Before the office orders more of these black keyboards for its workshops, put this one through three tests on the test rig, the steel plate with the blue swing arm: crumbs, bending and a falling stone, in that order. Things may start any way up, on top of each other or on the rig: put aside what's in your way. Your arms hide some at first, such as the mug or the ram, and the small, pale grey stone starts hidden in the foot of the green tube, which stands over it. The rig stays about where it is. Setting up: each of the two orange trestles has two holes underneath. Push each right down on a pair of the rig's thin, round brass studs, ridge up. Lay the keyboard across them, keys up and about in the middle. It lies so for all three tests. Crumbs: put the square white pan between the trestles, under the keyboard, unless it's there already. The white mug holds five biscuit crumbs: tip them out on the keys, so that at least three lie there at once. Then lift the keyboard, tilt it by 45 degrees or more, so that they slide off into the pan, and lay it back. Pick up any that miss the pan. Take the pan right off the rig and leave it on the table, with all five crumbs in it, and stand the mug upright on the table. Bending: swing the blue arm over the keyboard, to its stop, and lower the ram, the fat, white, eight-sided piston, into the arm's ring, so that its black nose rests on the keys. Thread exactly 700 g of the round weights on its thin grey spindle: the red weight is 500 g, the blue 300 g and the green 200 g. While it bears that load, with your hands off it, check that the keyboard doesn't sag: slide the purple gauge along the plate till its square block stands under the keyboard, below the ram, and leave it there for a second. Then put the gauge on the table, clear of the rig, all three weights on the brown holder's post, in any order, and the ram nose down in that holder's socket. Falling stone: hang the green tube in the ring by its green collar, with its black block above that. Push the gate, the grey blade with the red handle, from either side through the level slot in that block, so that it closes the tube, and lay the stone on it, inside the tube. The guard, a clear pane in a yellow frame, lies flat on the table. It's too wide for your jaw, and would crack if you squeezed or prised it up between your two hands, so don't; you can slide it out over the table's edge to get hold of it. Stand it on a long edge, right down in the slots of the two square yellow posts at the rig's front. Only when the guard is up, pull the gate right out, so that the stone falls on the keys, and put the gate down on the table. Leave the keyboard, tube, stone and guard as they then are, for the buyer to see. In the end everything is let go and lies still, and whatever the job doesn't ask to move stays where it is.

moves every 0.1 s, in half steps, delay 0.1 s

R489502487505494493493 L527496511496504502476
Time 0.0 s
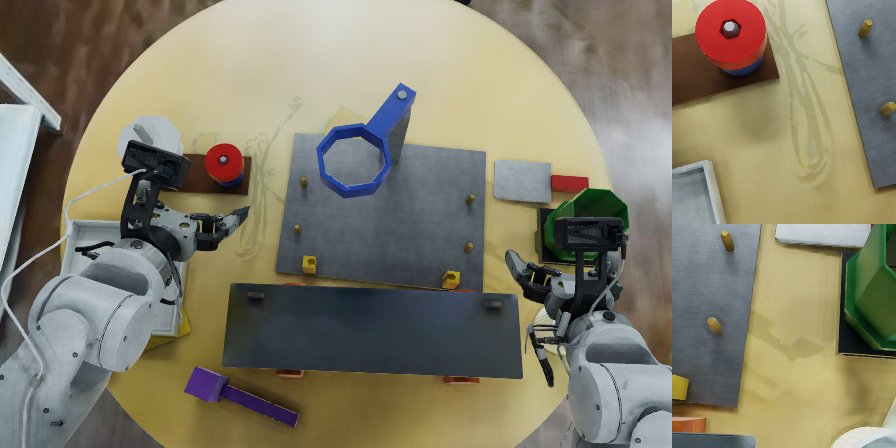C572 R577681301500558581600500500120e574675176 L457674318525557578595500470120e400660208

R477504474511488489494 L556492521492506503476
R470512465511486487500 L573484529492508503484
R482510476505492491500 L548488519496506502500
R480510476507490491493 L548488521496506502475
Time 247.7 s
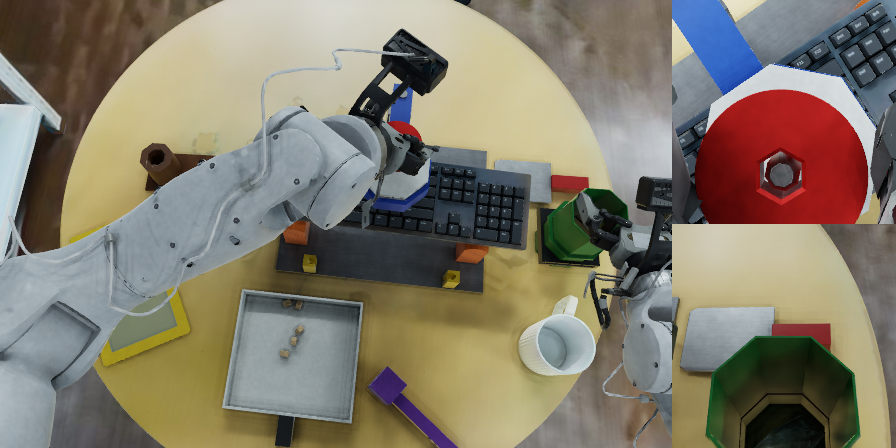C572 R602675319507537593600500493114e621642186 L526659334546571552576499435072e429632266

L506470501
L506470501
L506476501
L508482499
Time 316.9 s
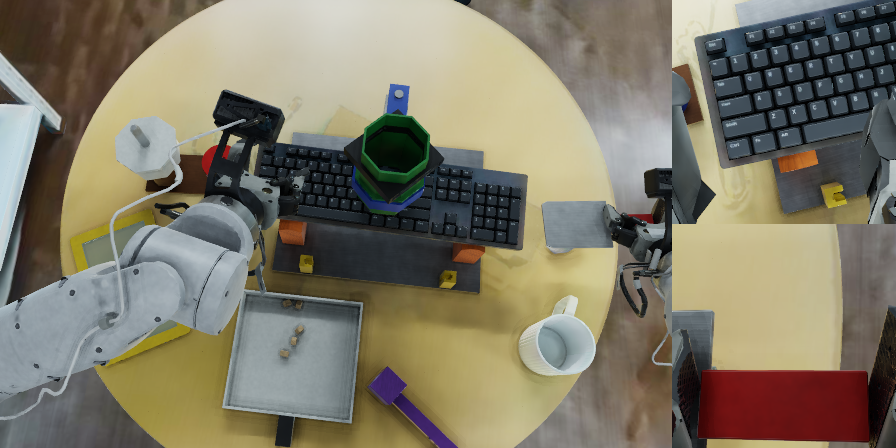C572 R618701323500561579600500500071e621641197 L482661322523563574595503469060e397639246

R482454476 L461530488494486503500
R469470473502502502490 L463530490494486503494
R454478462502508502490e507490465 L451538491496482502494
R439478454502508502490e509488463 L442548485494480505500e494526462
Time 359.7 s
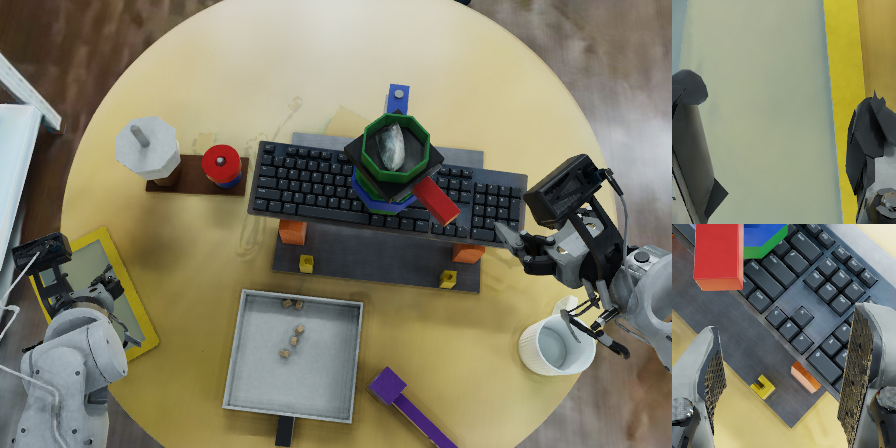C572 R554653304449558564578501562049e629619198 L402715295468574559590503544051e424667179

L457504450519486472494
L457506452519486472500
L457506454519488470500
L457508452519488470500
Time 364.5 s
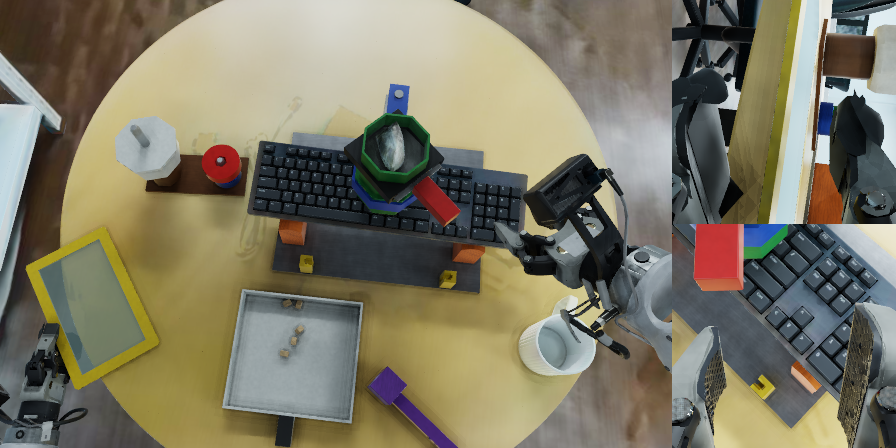C572 R554653304449558564578501562049e629619198 L386730278498517598500402517025e434668178

L502500502500500500476
L502502502500500500494
L502504498500500500495
L502504498500502500495
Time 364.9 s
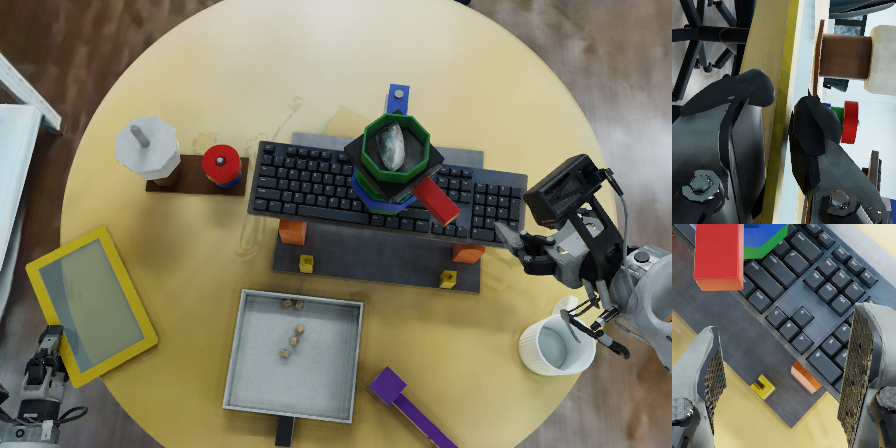C572 R554653304449558564578501562049e629619198 L386729278498517599500401517007e434668178

hold
hold
hold
hold
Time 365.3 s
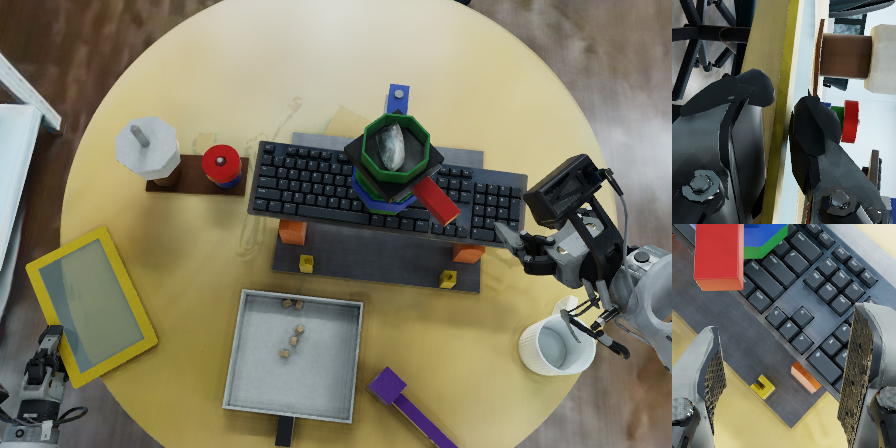C572 R554653304449558564578501562049e629619198 L386729278499517599500401517007e435668178

L502470500
L502440500
L504416500
L502410500504502504500
L526420498511512513500
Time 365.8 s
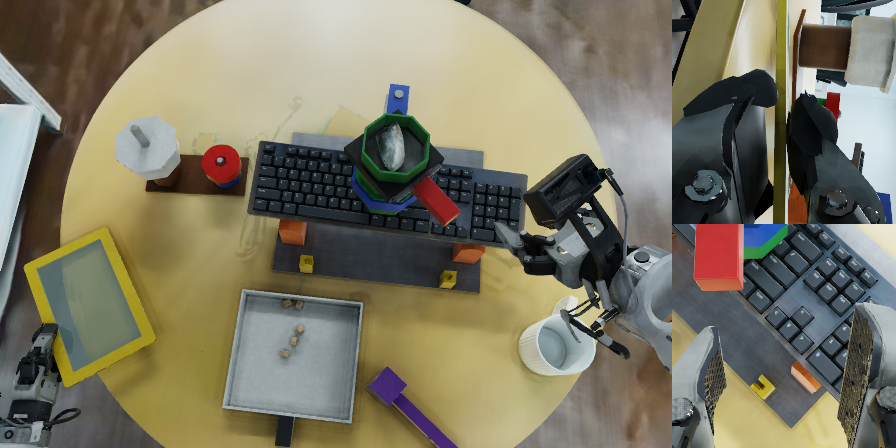C572 R554653304449558564578501562049e629619198 L388718278501519598499402519004e438665172

L548428499518520520500
L562442498520526522500e491484473
L564446500520526522497e483486473
L564450498518526522497
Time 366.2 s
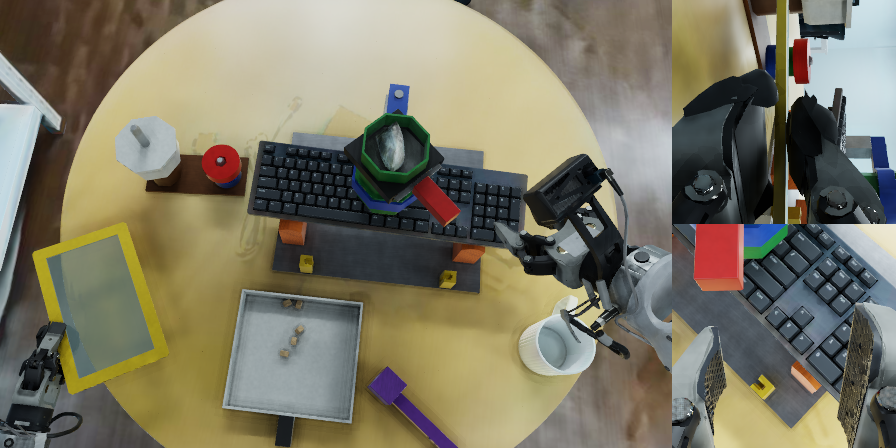C572 R554653304449558564578501562049e629619198 L398708277513510599514401508004e439663167

L566450498518528522497
L564448500520528522497
L562446500520526522497
L564446500520526522497
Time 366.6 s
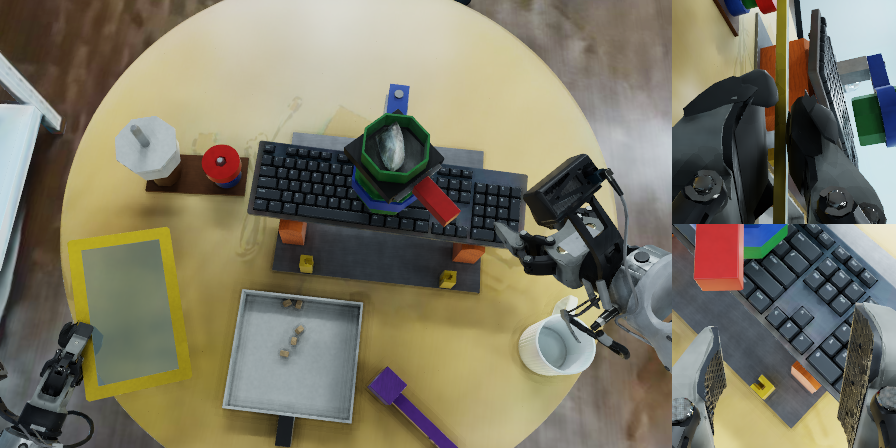C572 R554653304449558564578501562049e629619198 L412700276532502595529405493004e438661164

L564448498520526522497
L564448498520528522497
L564446500522528522497
L564448500522526520497
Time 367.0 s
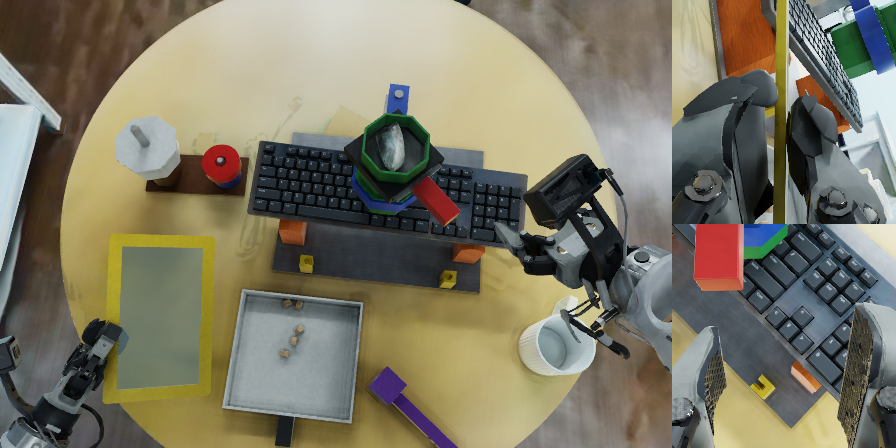C572 R554653304449558564578501562049e629619198 L428691275552498585541413472004e437660163

L564450500520526520497
L538464502513516513497
L539464504515516513497
L555462505518522518497
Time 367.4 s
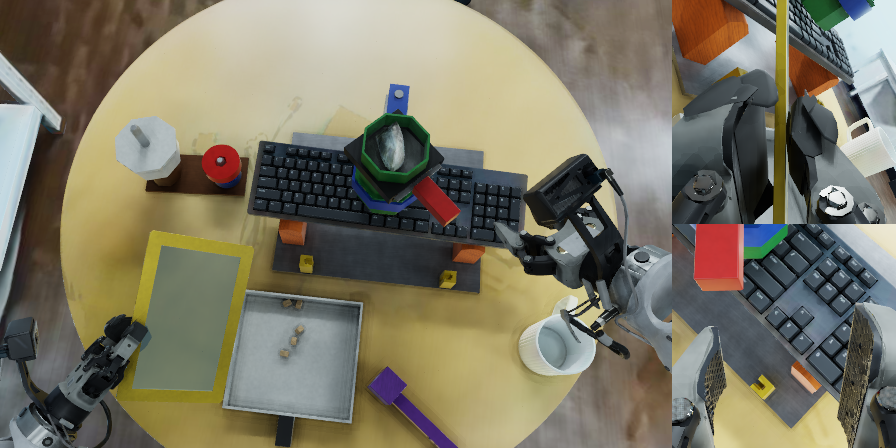C572 R554653304449558564578501562049e629619198 L438686274564498577546421459004e435660163

L541464506515516511497
L541466510515516511497
L555466511518522516497
L568460516524528520497
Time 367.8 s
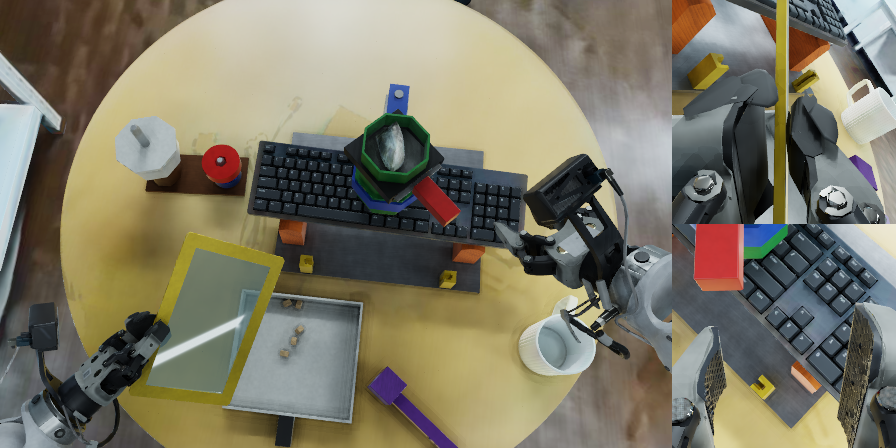C572 R554653304449558564578501562049e629619198 L447683274573499568547428449004e433661164

L568462518524528520497e425498519
L570468521522528520497
L576474517520532520497
L573476525522530518497e453514557
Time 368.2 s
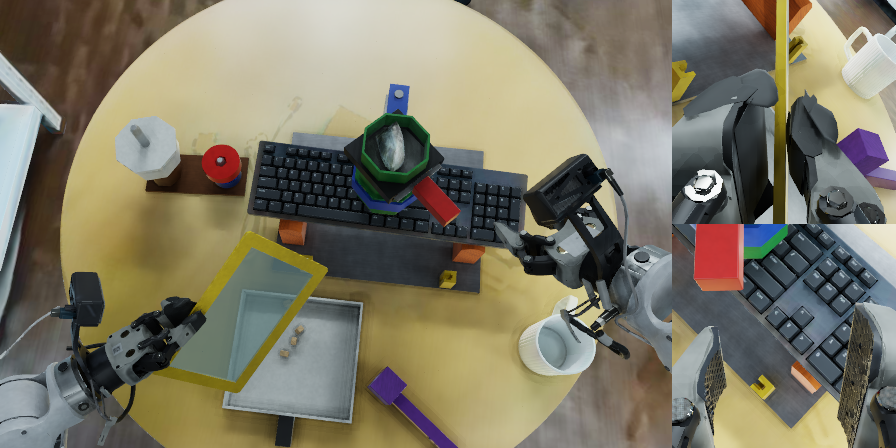C572 R554653304449558564578501562049e629619198 L462680278586506550545444430004e422662170

L571474529524530518497e454516567
L544480518515518509497
L544480522515518509497
L557486527515522515497
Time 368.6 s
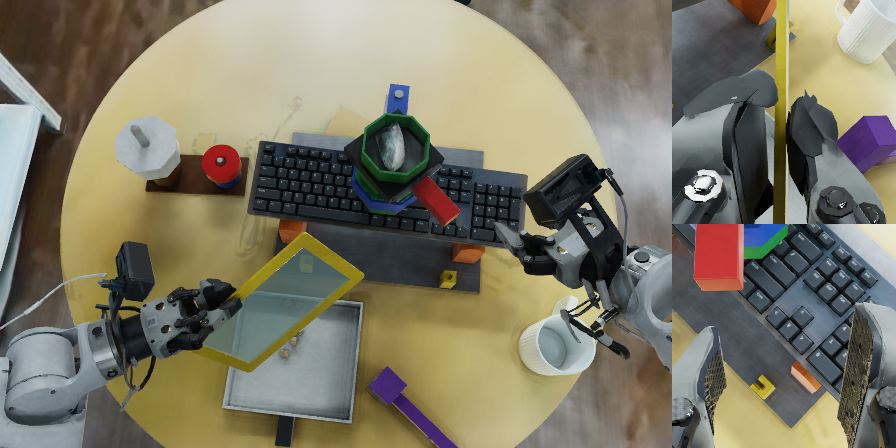C572 R554653304449558564578501562049e629619198 L472679282592511539539456419004e416664180

L544480522515518509497e467504553
L544482522515518509497e463498558
L555490525516524517497
L544482522513518509497
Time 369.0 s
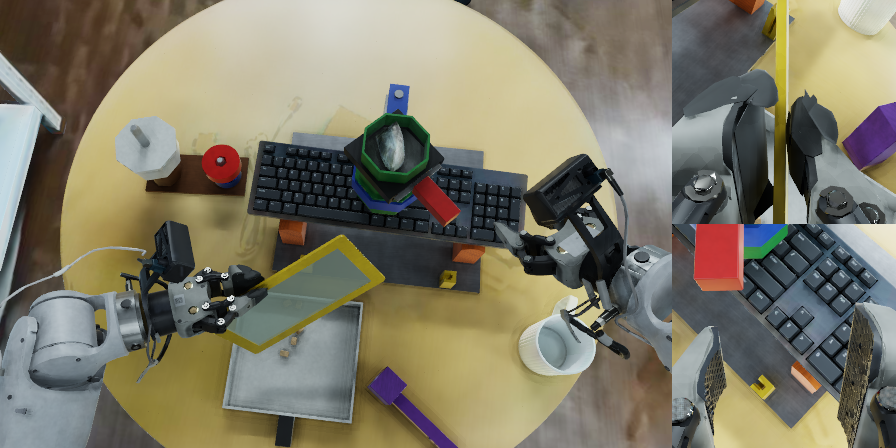C572 R554653304449558564578501562049e629619198 L481679286595518527532466411004e411665191

L544480524513518509497
L557488527515522515497e472490587
L546482522515518509497e465482572
L544484520513520509497
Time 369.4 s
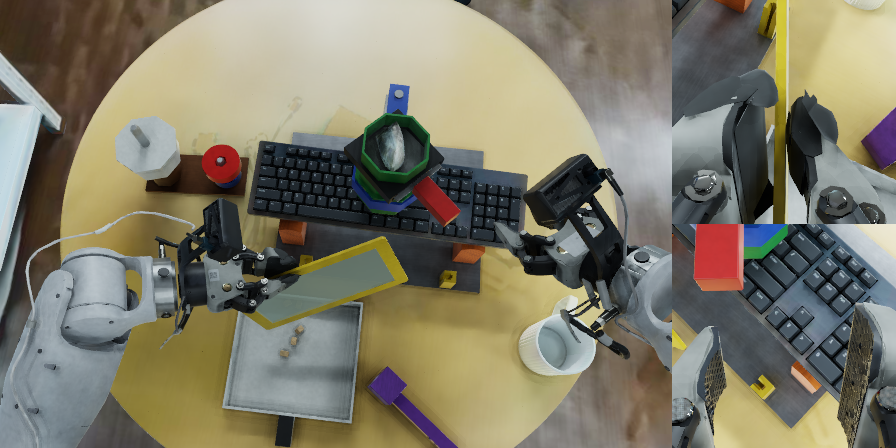C572 R554653304449558564578501562049e629619198 L491678291595526516522476405004e409666205

L557490525515524515497
L544480522513518509497
L548478523513518509497e489474577
L557488525515522513497e493466595
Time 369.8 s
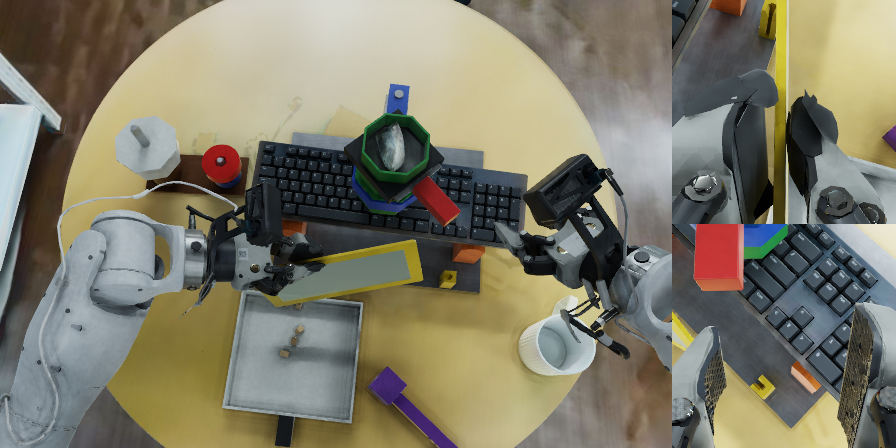C572 R554653304449558564578501562049e629619198 L501679295593535505511485402004e409663221

L542484520513518511497
L538484516511516507497
L540486518511516509497
L542482518511516507497e508466567
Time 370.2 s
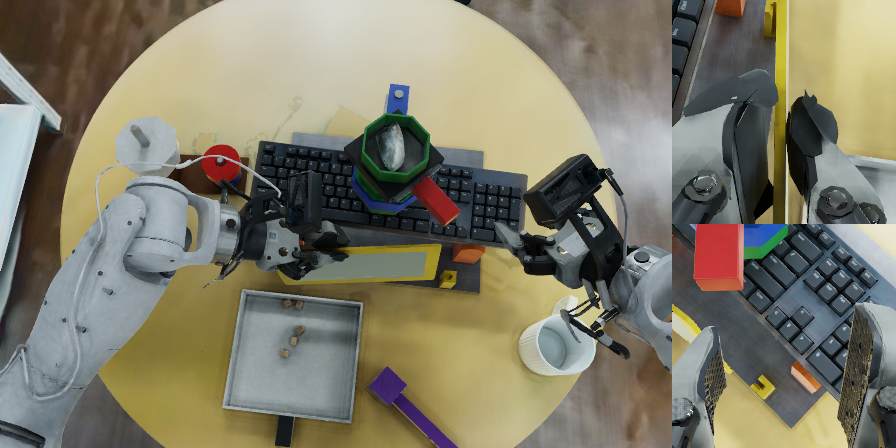C572 R554653304449558564578501562049e629619198 L507679298590543498501493400004e409659232

L536482515509514505497e496460561
L521494512507510505497
L517498508506508501497
L516496504504506500497
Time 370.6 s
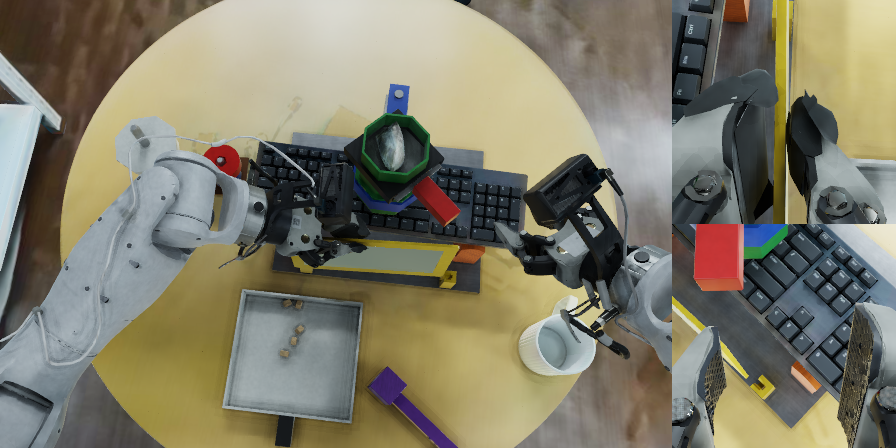C572 R554653304449558564578501562049e629619198 L513680301587549493493498400004e411653243

L516494504504506500497e491474527
L515496505504506500497e485468532
L509498505504506502497
L511498505
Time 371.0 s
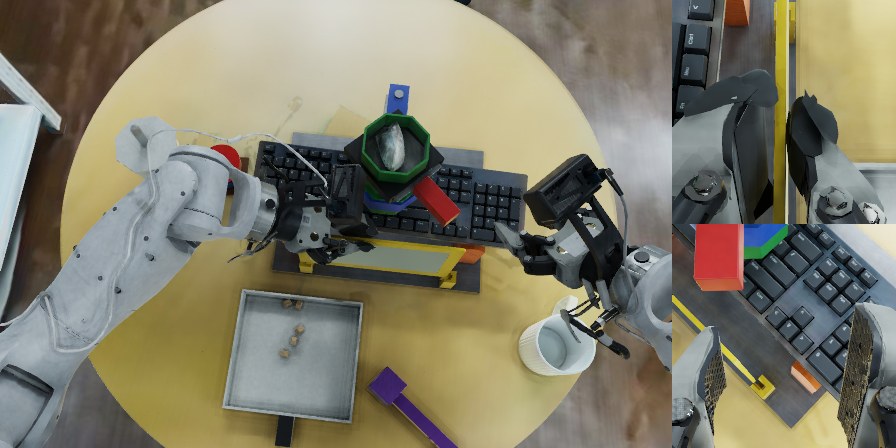C572 R554653304449558564578501562049e629619198 L515682302585551491490499400004e411650246

L512490501
L508486497e493486511
L506484497e491484511
L502486500
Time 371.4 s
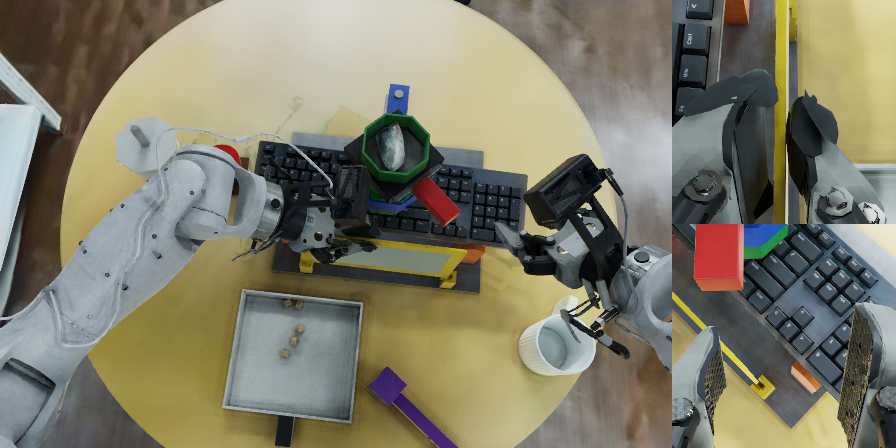C572 R554653304449558564578501562049e629619198 L516683302585551491490499401004e411649248

L504484500
L506484499
L504490500
L502492500
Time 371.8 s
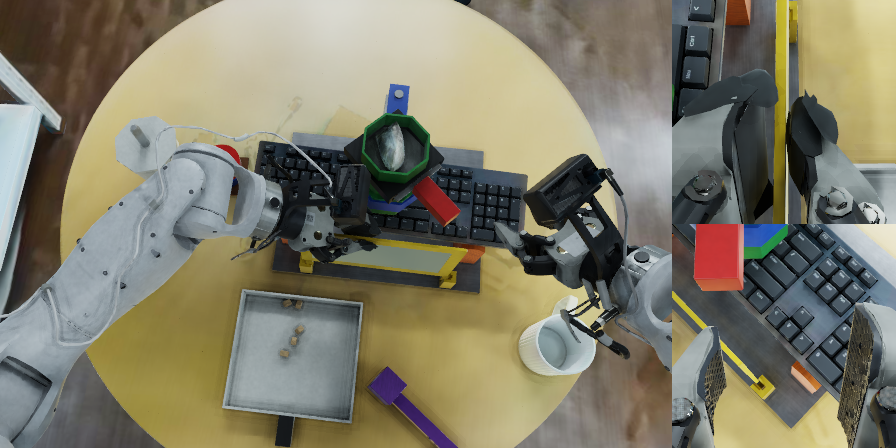C572 R554653304449558564578501562049e629619198 L516682302586550491490500401004e411648248

L500494500
hold
hold
hold
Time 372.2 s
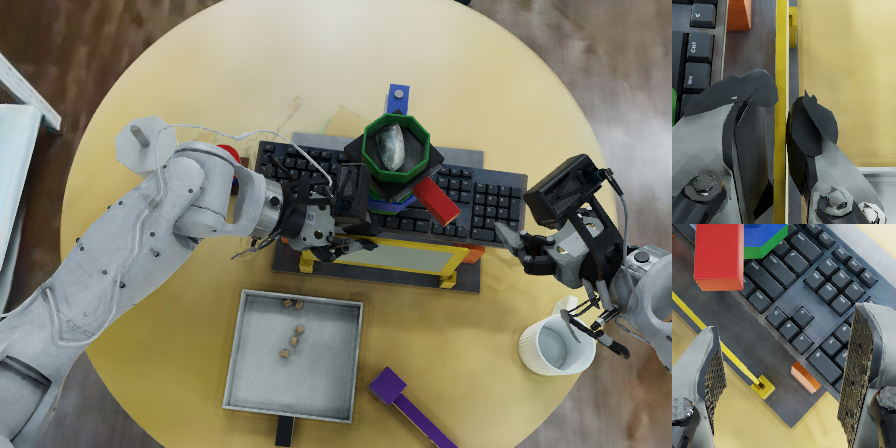C572 R554653304449558564578501562049e629619198 L517681302586550491489500401004e411648248

hold
L504502500
L508506497
L506512497
L504516498e489480515
L500516498e486472517
L496518500
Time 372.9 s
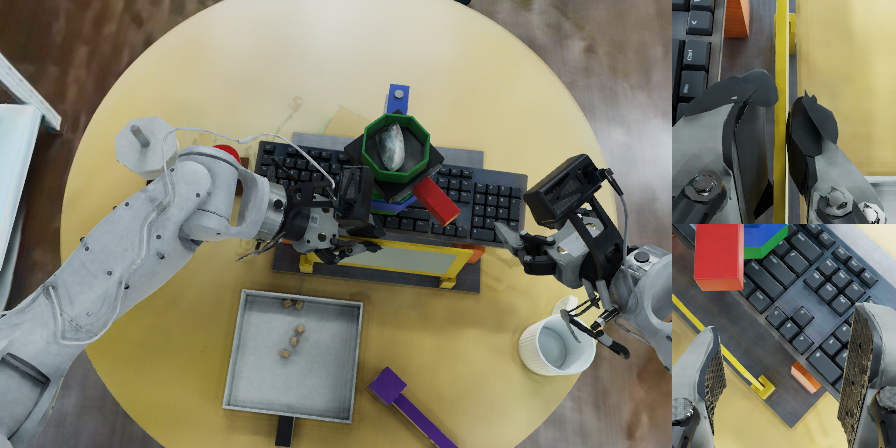C572 R554653304449558564578501562049e629619198 L518682302587549490489500401004e410647249

L498518500
L500516500
L498518498496498504497e493480515
L498522498491494509497e490474517
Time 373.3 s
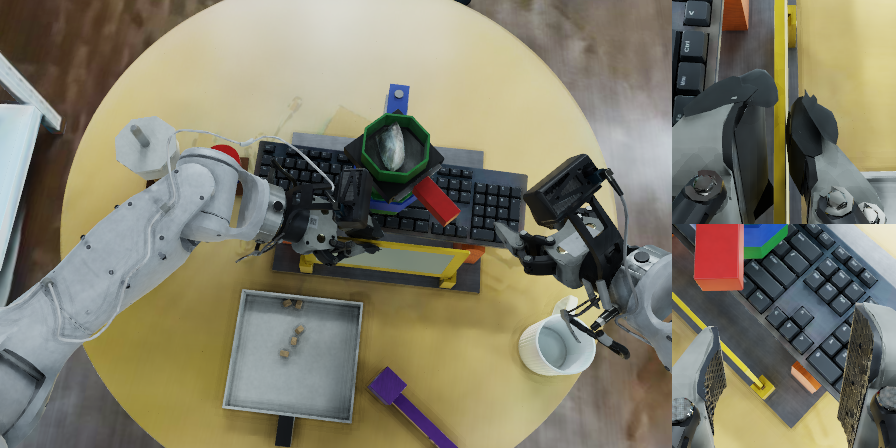C572 R554653304449558564578501562049e629619198 L518684302587549490489499401004e409645250

L496518500495496507497
L500520498504504502497
L500524500508510499497
L500522502504506500497e503486514
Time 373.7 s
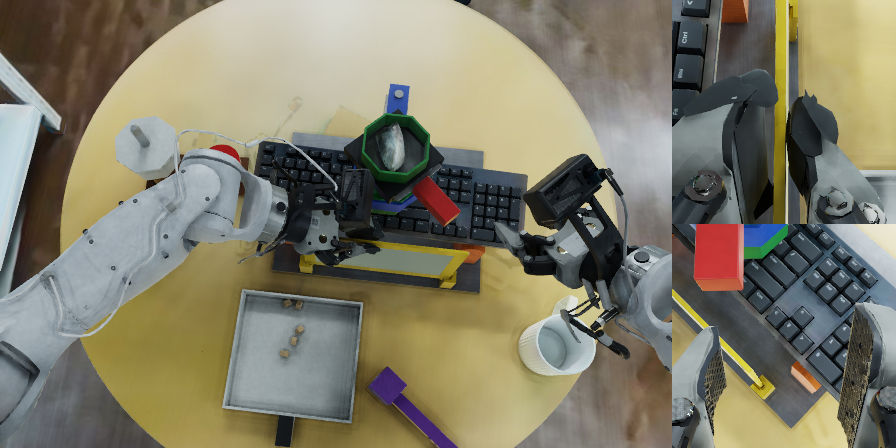C572 R554653304449558564578501562049e629619198 L518687302586550490489499401004e409642252

L500518504498496500497e493482511
L496516502496490504497
L498516500494492505497
L498516498494498503497
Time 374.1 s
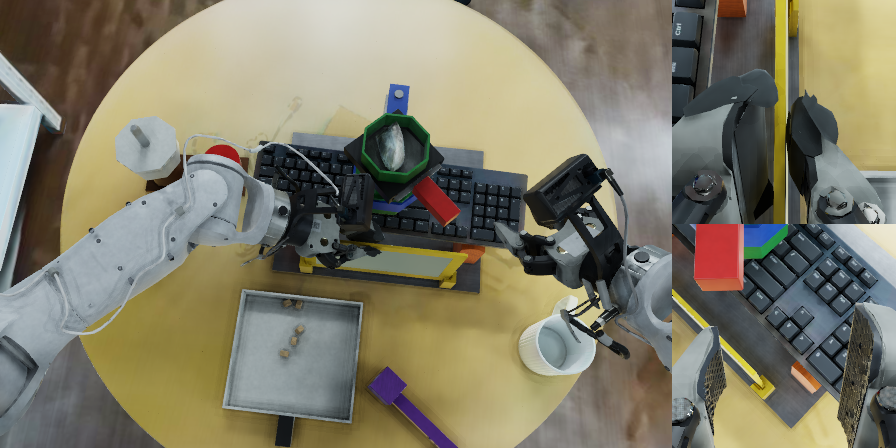C572 R554653304449558564578501562049e629619198 L518689302586550491491498400004e409641254

L498520498498502502497
L498520496502508500497e507486515
L500520498502508500497e506484516
L498520500502504502497
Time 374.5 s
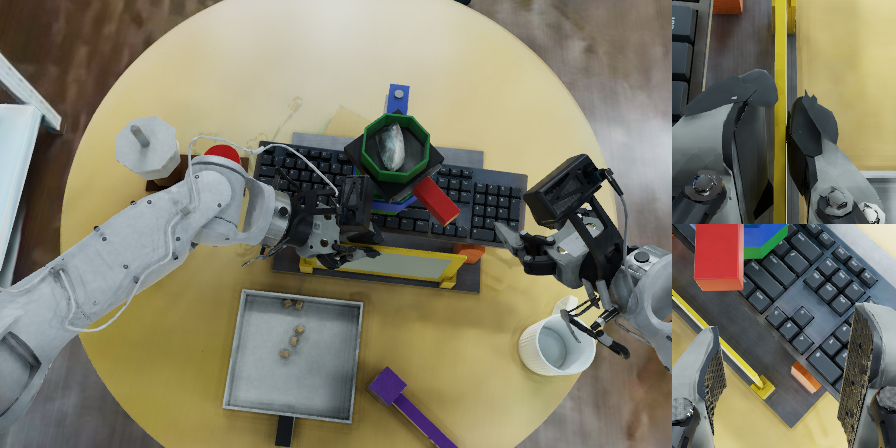C572 R554653304449558564578501562049e629619198 L518692302586550489489497401004e410640255

L498518502500496502497
L498510502
L498508500e496494502
L498508500e498492504
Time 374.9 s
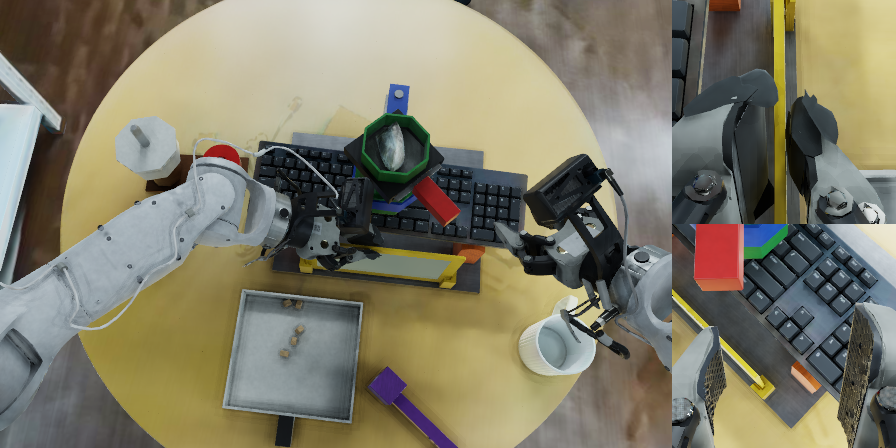C572 R554653304449558564578501562049e629619198 L518693302586549489489497401004e410639256

L498508500
L498506500
L498506500
L498506500
L500500500
hold
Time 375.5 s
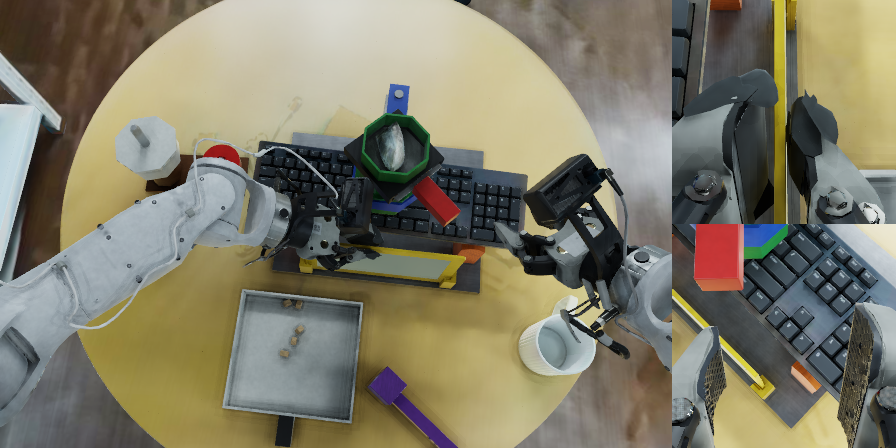C572 R554653304449558564578501562049e629619198 L518693302586550490489497401004e410639256

hold
hold
hold
L500500500500500500521
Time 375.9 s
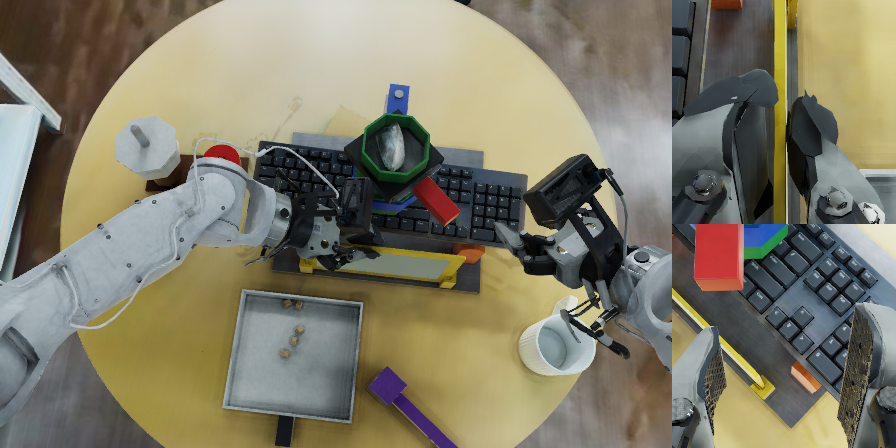C572 R554653304449558564578501562049e629619198 L518693302586550490490497401004e410639256

L500500500500500498521
L500500500500500498516
hold
hold
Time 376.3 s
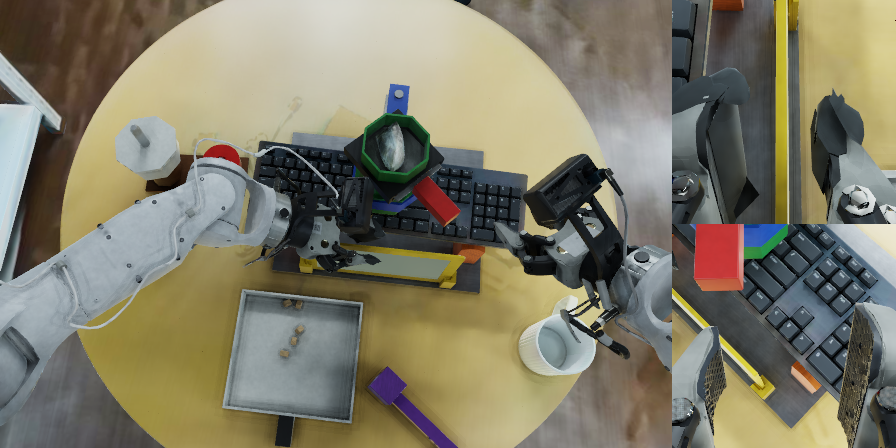C572 R554653304449558564578501562049e629619199 L518693302586550490490498401023e409638256

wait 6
R473500513 L492474501
R446500523 L486450501
R434500526 L482438504
R434500528 L472450501504490498500
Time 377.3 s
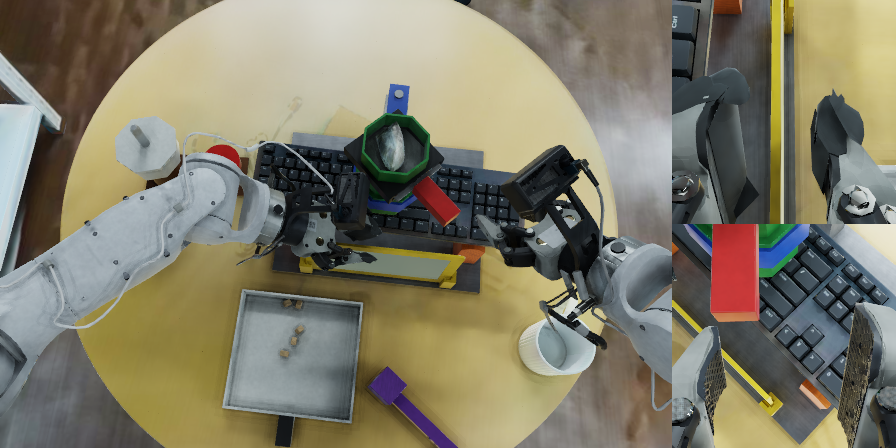C572 R546653307449558564578501562049e626622205 L516686302586549490490497401023e405636255

R433500531 L460462498506480497500
R434498528 L453474490504478498500e434474464
R461500516 L448480485503474494500e431474452
R489500507 L442488483505470493500
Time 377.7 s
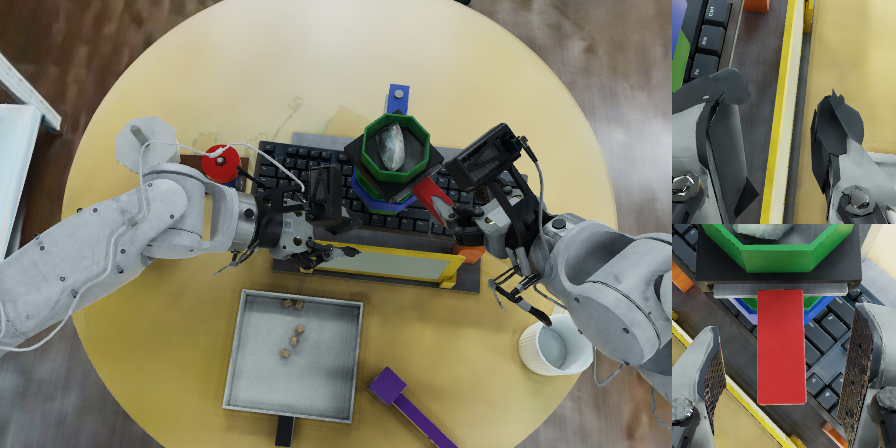C572 R535652312449558564578501562049e622625215 L509680302588547504504500400023e395632249

R502502504 L438498480503468494500
L438498480505466491500
L438500480505466493500
L438500478503466494500
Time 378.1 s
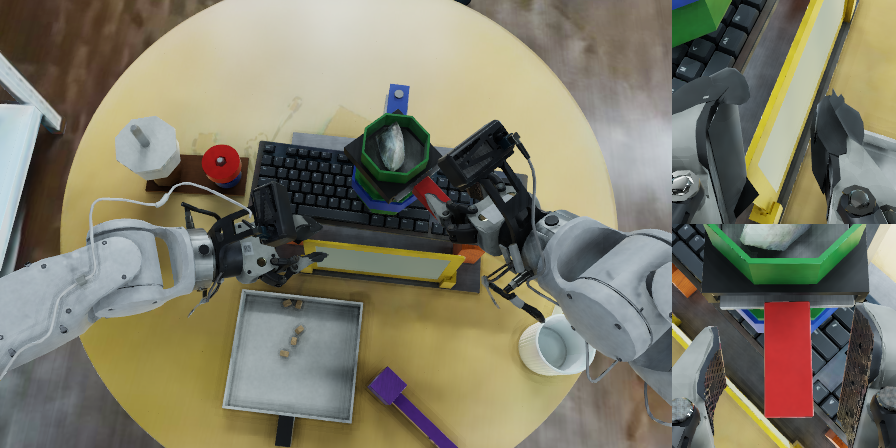C572 R534652312449558564578501562049e621626216 L495679300586541530531504405023e381626236

L440498480503466494500
L438500480503466494500
L440502480503466494500
L438504480503466494500
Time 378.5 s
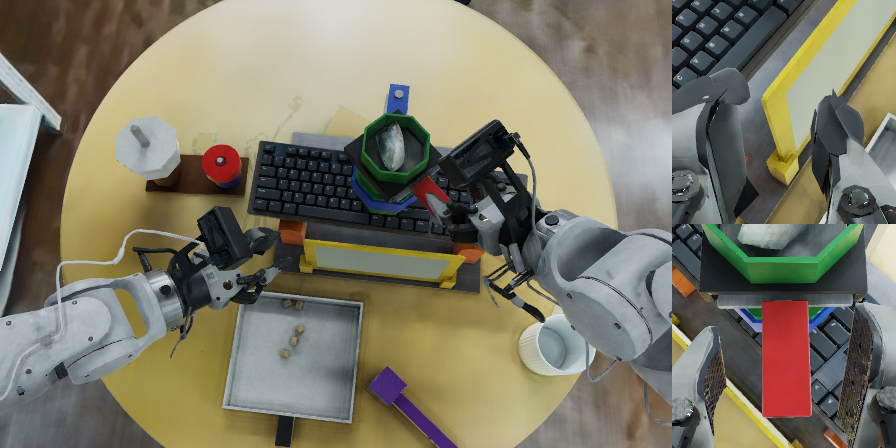C572 R534653313449558564578501562049e621626216 L482677298578534553554506416023e374619226

L440504478503468494500
L438504478503466494500
L438504478503466492500
L440504480503466492500
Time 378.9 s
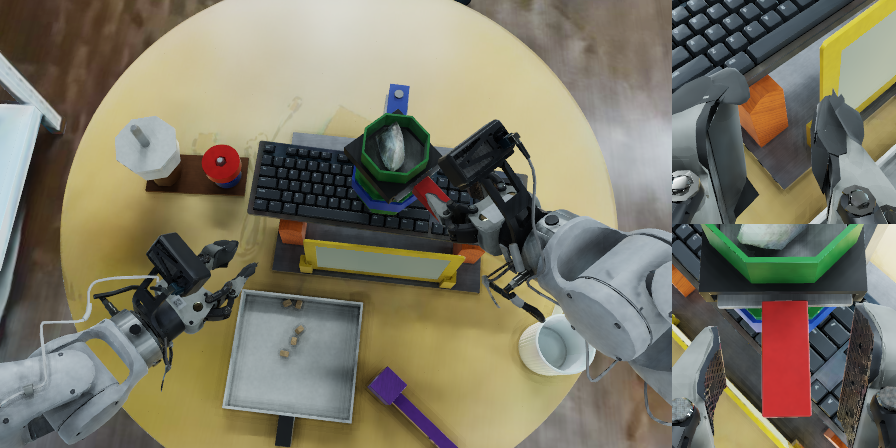C572 R534653313449558564578501562049e621626216 L471676295566528570571506430023e371614221

L438504480501466494500
L440502480501466494500
L444502481503470494500
L454504482502474496500
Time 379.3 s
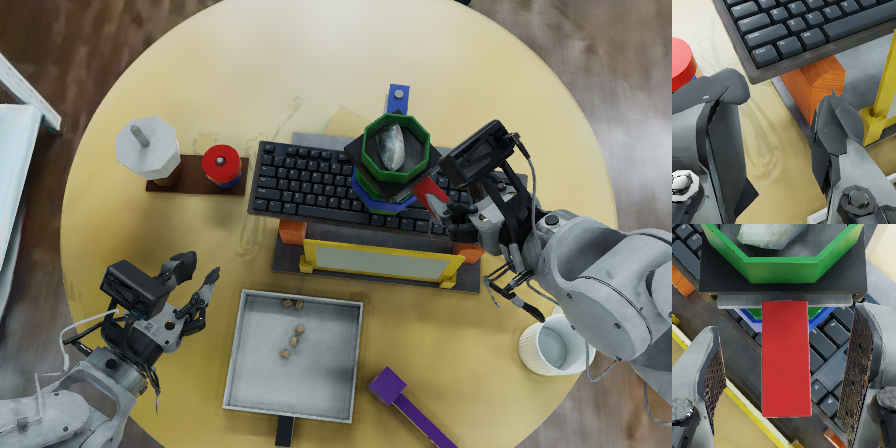C572 R534653313449558564578501562049e621626216 L457675292546521586588503452023e370611218

L460506486500478498500
L479504492500488498500
L483504494500490498500
L481500494502488498500
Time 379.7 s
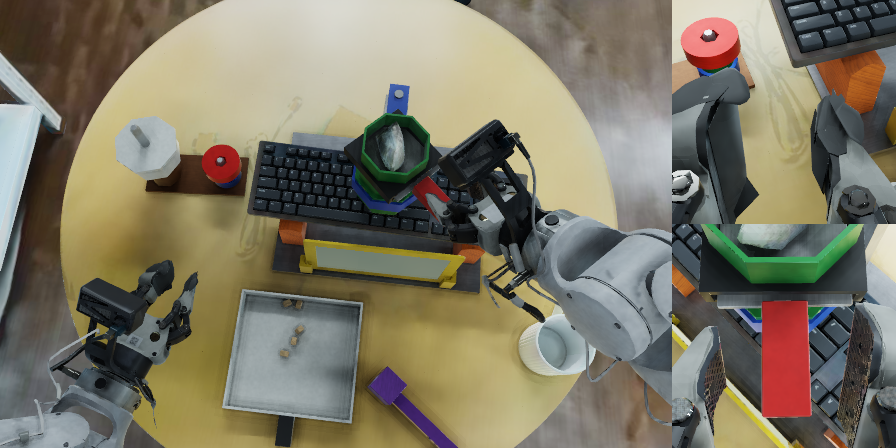C572 R534653313449558564578501562049e621626216 L452676291537520591592502462023e370612217

L483502494502490498500
L485502493500492498500
L485502495500492498500
L485502495500492498500
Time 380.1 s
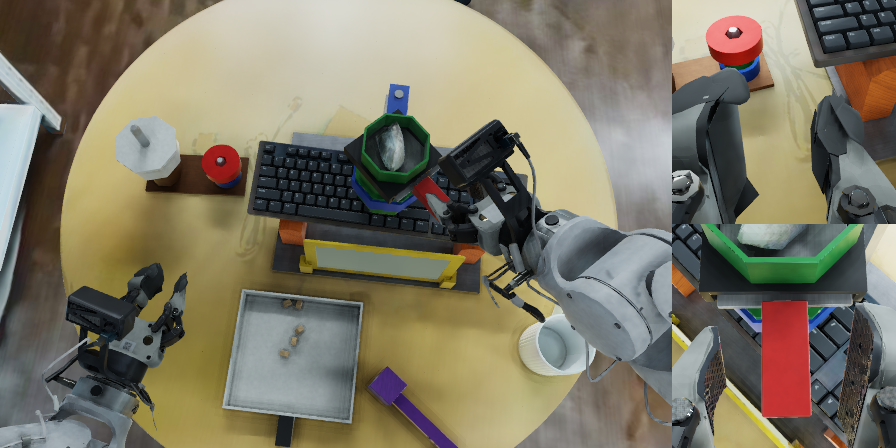C572 R534653313449558564578501562049e621626216 L448676290531518594595501469023e370613216

L485502495500492498500
L487502495500492498500
L496502496
hold
